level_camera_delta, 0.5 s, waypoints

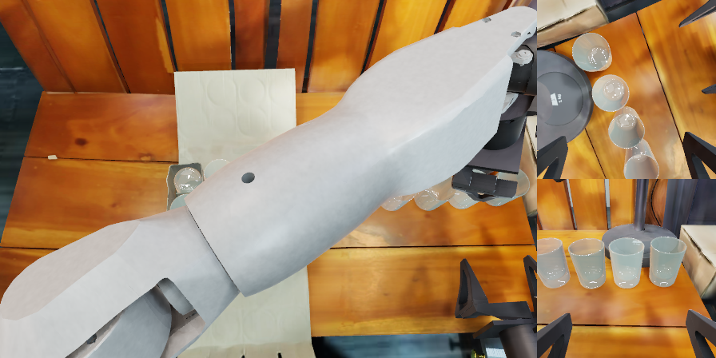R 333 624 106, -6 23 97, 100 1 6, 89. L 291 531 223, 32 94 -12, -33 0 -94, 89. Camera 693, 1 93 36, 100 -1 0

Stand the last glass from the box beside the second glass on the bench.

R500500500500500500501 L498497503501499500501
